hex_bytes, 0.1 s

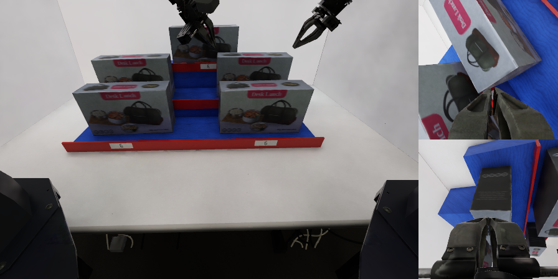R 275 97 623, -53 81 23, -23 13 -97, 0. L 7 95 637, 57 78 24, -55 59 -60, 0. Camera 317, -1 60 80, 100 1 0

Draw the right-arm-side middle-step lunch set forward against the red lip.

8008008007F48087FFFFF7FC7FF804800800800FFF
